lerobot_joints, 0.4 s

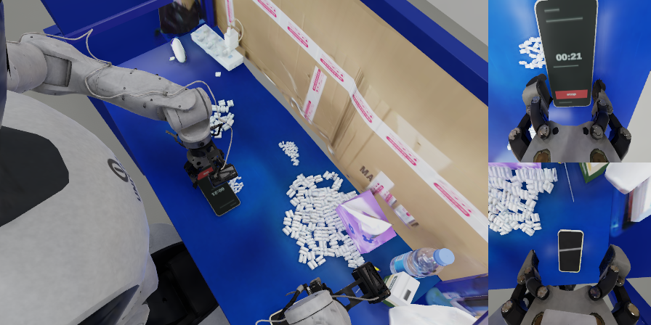R joints -94 -49 85 -124 -59 31 82, 341 -307 92, 37 -3 -93, -11 -99 -1, 120. L joints 61 -48 -35 -102 57 -47 -56, 286 136 11, -6 -34 -94, -100 7 4, 79. Camera 171 -218 855, 24 36 -90, 83 -55 0
{"right_j1.pos": -93.8, "right_j2.pos": -49.3, "right_j3.pos": 85.0, "right_j4.pos": -124.1, "right_j5.pos": -59.2, "right_j6.pos": 31.5, "right_j7.pos": 82.2, "right_grip.pos": 99, "left_j1.pos": 60.8, "left_j2.pos": -47.7, "left_j3.pos": -35.1, "left_j4.pos": -101.6, "left_j5.pos": 56.8, "left_j6.pos": -46.9, "left_j7.pos": -55.6, "left_grip.pos": 66}

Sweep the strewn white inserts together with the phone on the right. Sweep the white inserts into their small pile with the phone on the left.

{"right_j1.pos": -93.8, "right_j2.pos": -49.3, "right_j3.pos": 85.0, "right_j4.pos": -124.1, "right_j5.pos": -59.2, "right_j6.pos": 31.5, "right_j7.pos": 82.2, "right_grip.pos": 100, "left_j1.pos": 47.4, "left_j2.pos": -53.7, "left_j3.pos": -29.6, "left_j4.pos": -85.6, "left_j5.pos": 54.9, "left_j6.pos": -51.6, "left_j7.pos": -51.1, "left_grip.pos": 32}
